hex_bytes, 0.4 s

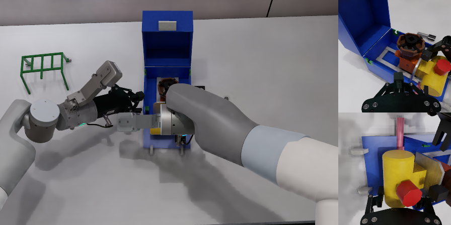R 25 988 462, -1 92 39, 1 -39 92, 52. L -72 948 520, 76 43 48, 54 -1 -84, 0. Camera 1039, 0 89 45, 100 0 0

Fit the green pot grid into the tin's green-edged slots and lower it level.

7F88047BF8017FB7FA41283E6805A5A11817719B24
